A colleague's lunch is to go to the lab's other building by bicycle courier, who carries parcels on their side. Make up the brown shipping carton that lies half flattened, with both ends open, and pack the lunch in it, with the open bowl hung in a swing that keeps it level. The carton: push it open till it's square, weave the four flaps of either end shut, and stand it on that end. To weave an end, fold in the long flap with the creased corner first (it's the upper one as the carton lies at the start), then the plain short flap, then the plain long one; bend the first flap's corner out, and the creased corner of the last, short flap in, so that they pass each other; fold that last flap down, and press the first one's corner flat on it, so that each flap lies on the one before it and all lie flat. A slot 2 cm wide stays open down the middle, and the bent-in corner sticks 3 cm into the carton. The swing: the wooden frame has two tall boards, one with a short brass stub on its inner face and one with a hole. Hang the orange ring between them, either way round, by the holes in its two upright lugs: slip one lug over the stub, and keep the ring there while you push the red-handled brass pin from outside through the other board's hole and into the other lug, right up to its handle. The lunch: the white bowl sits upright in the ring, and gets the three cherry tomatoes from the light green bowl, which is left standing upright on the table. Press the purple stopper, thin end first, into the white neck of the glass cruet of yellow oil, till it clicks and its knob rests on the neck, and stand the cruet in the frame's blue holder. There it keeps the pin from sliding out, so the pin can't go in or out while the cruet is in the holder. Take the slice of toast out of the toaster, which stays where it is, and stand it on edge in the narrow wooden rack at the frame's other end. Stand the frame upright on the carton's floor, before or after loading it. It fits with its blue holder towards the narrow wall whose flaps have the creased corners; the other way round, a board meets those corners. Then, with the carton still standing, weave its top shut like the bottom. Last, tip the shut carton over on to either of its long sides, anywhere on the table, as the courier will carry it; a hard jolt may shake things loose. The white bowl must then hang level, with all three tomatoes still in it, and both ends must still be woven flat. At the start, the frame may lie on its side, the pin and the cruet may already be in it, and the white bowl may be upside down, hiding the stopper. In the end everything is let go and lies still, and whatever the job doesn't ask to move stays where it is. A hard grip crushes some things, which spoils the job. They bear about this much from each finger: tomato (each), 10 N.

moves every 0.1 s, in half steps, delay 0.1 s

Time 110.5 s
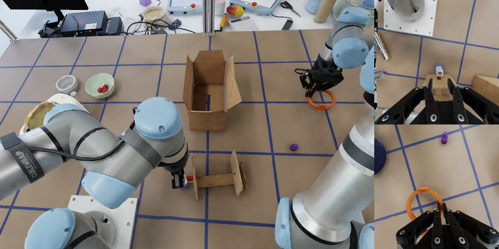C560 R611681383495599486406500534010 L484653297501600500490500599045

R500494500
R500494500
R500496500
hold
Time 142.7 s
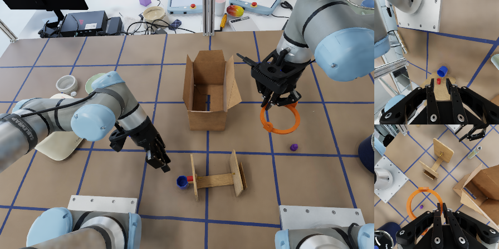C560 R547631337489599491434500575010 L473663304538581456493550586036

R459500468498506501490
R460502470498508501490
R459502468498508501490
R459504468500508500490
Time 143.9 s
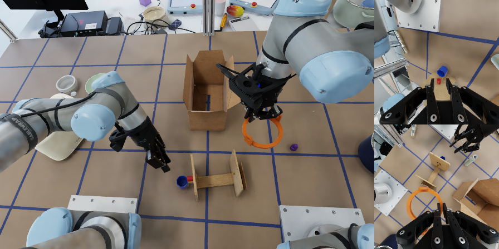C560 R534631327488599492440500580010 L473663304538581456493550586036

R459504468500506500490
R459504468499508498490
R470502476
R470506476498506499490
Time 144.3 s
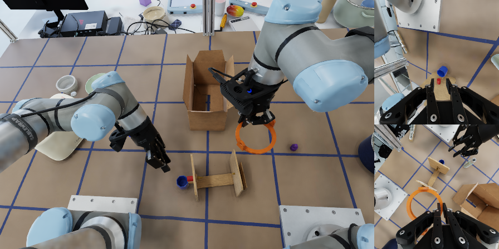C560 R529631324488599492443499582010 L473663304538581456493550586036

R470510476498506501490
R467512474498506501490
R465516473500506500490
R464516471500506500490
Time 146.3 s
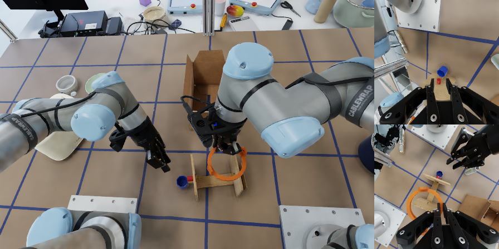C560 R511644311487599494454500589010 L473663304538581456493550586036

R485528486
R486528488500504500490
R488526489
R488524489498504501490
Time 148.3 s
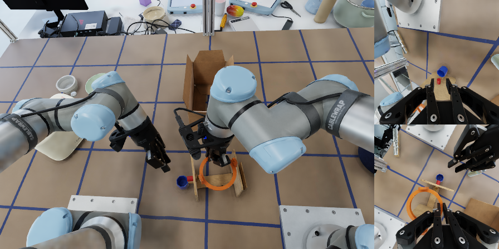C560 R506652307487599494458500591010 L473663304538581456493550586036

R497510497
R499510496
R501508496
R501506498
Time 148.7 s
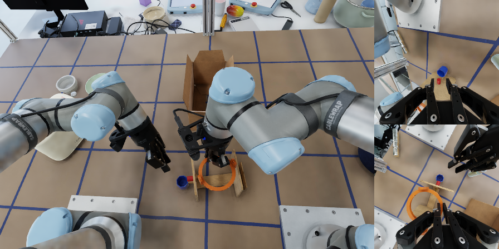C560 R506652306487599494458500591010 L473663304538581456493550586036

R501506498
R501506498
R501504498
hold
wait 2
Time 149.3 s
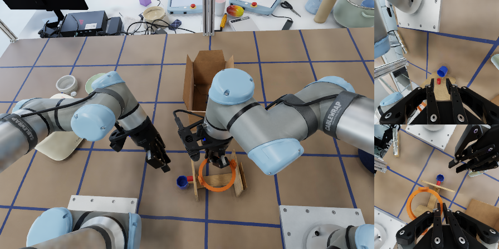C560 R506653306487599494458500591010 L473663304538581456493550586036

hold
L510504497
L522508496
L532512495
L539514492
L543516491500498500500
L545516491
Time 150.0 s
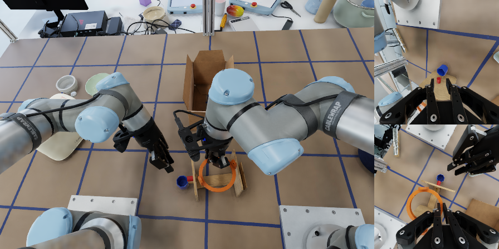C560 R506653306488599494458500591010 L477664304538581456493550586036

L541516490
L538520489
L535522485
L533524486
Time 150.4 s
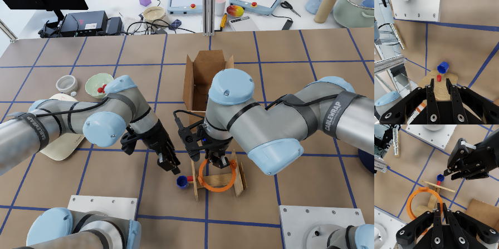C560 R506653306488599494458500591010 L482666303538582456493550586036

L529524485
L525522486
L519522488
L517522487
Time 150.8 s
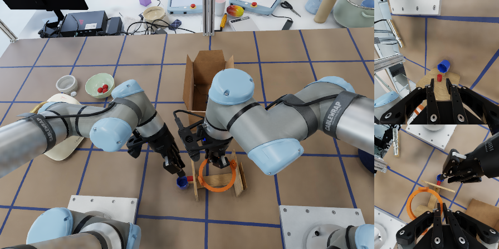C560 R506653306488599494458500591010 L485669301538582456493550586036

L513522488
L511522488
L509520489
L507518489
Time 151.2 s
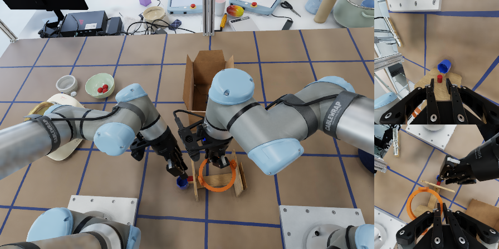C560 R506653306487599494458500591010 L486671300538582456493550586036

L507516489
L505514490
L506514492
L506512492
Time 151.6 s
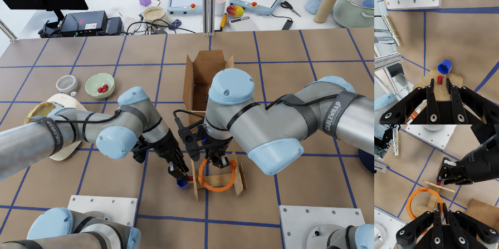C560 R506653306487599494458500591010 L487673299538582456493550586036

L506512492
L504510493
L505510494
L503508495
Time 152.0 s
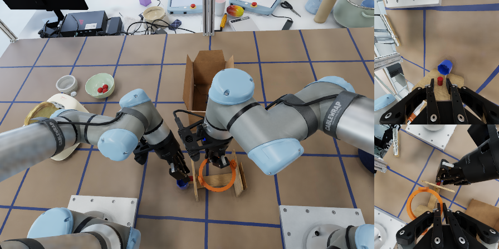C560 R506653306487599494458500591010 L488674298538582456493550586036

L503508495
L503508495
L503508495
L503508495
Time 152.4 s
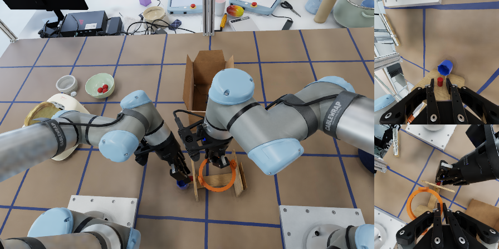C560 R506653306487599494458500591010 L488675298538582456493550586036

L505508494
L503506495
L503506495
L503506495
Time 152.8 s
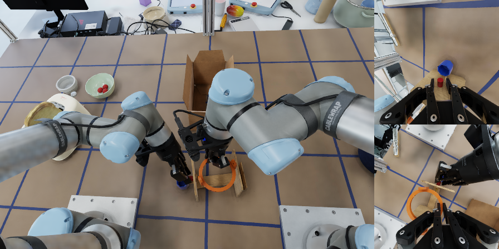C560 R506653306487599494458500591010 L489676298538582456493550586036

L503506495
L503506495
L501506496500498500464
L501504498500498500464
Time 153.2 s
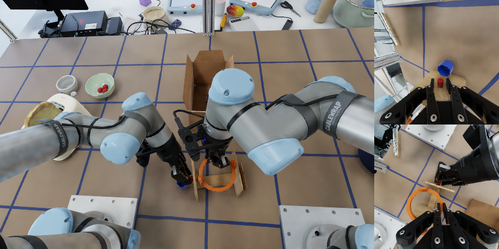C560 R506653306487599494458500591010 L489676297538582456492550586036

L499502498500498500464
hold
L499500498500500500472
L500500500500500500483
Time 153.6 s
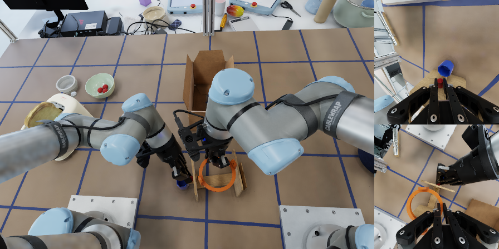C560 R506653306487599494458500591010 L489677297538582457492550586018

L500500500500500500483
L500500500500500500483
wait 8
L498500499
L496500499
L493500498
L491502498
L491502498
L489502499
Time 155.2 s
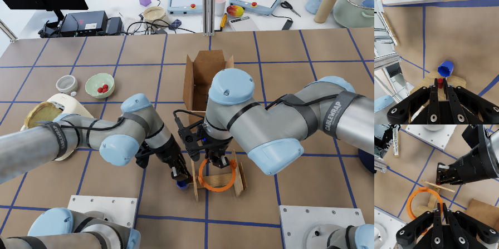C560 R506653306487599494458500591010 L488677297539581457492550586018

L491500498
L491500498
L491500498
L491500498
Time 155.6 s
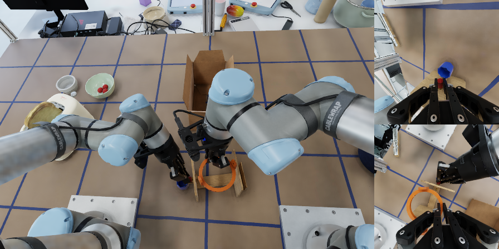C560 R506653306487599494458500591010 L487677297539581457492550586018

L491500498
L491500498
L491500498
L491500498
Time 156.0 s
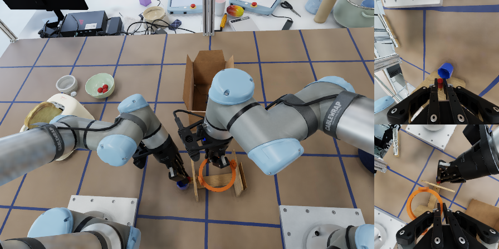C560 R506653306487599494458500591010 L486677297539581457492550586018

L494502500
L496502499
hold
hold
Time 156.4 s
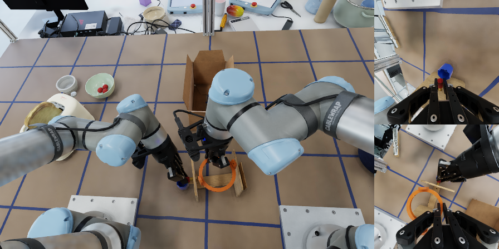C560 R506653306487599494458500591010 L486677297539582457492550586018

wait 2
R498512501
R498524499
R497536497
R495544497500498500490
R494548495
R495542497
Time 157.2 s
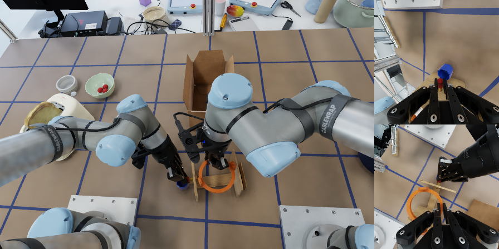C560 R505657306488599494458500591010 L486677297538582457492550586018

R497542497
R498544499
R499546498
R499548498
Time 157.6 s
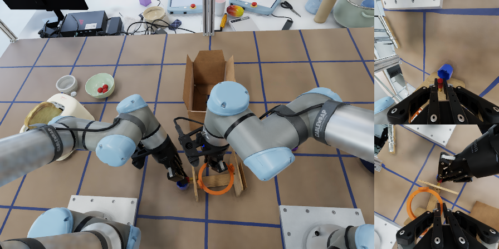C560 R505662306488599494458500591010 L485677296538582457492550586018

R500546500
R500548500
R500548500
R500546500
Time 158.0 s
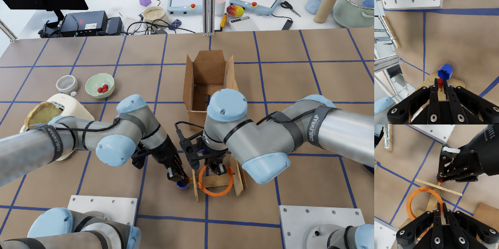C560 R505668305488599494457500590010 L485677296538582457492550586018

R500544500
R500542500
R500536500
R501534502
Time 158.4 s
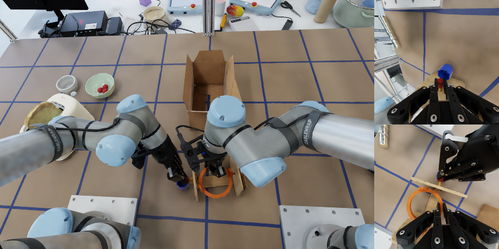C560 R505673305488599494457500590010 L485677296538582457492550586018

R501530502
R501528502
R501526502500502500490
R501524502
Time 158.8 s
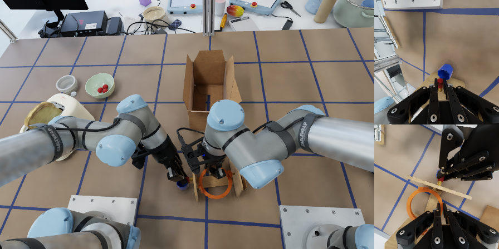C560 R505677305488599494457500590010 L485677296538582457492550586018

R501522502
R501520502
R501518502500502500490
R504514505500506500490
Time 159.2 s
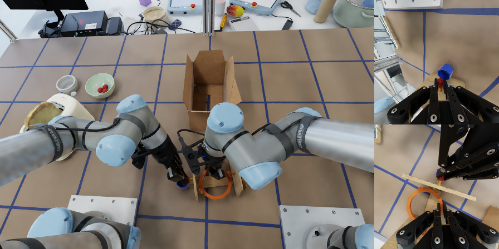C560 R505679306488599494458500591010 L485677296538582457492550586018

R504510507501508502490
R506508507501510502490
R506506507500512500490
R506504507500512500490
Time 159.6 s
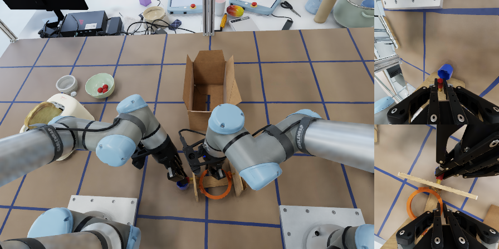C560 R506680306487599494461500592010 L485677296538582457492550586018

R504504507500510500490
R504504507500510500490
R504502507500510500490
R504502507500510500490
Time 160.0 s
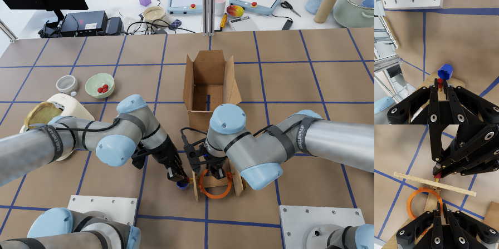C560 R506681307487599495465500594010 L485677296538582457492550586018

R504500507500512500490
R504500507500512500490
R504500507500512500490
R505500509502512499490
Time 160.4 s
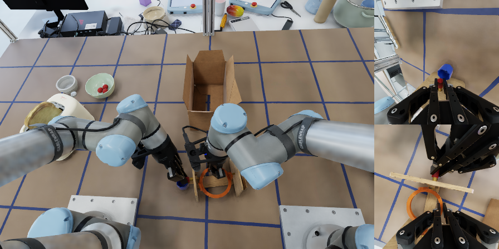C560 R507681308487599495469501595010 L486677296538582457492550586018

R505500509502512499490
R504500507502510499490
R504500505500508500490
R501500504
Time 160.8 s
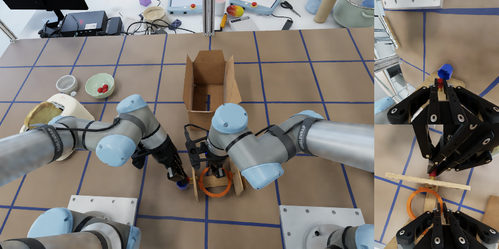C560 R507681309487599496474500596010 L486677296538582457492550586018

hold
hold
hold
hold
